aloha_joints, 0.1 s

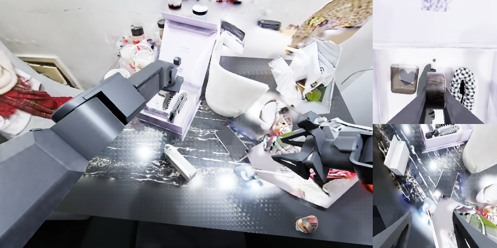R joints -11 75 51 -133 -52 -5 34, 368 -213 227, 40 50 -77, 79 -61 1, 56. L joints 50 -4 -53 35 42 3 -55, 714 79 52, 29 -11 -95, -37 -93 0, 19. Torso joints 27. Base. Camera 219 25 614, 50 0 -87, -1 -100 0
[0.868, -0.064, -0.923, 0.604, 0.737, 0.049, -0.966, 0.19, -0.192, 1.308, 0.891, -2.318, -0.900, -0.081, 0.590, 0.56, 0.027, 0.000, 0.000, 0.000]

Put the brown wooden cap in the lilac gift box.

[0.868, -0.056, -0.924, 0.570, 0.737, 0.037, -0.949, 0.11, -0.192, 1.308, 0.891, -2.318, -0.900, -0.081, 0.590, 0.57, 0.027, 0.000, 0.000, 0.000]
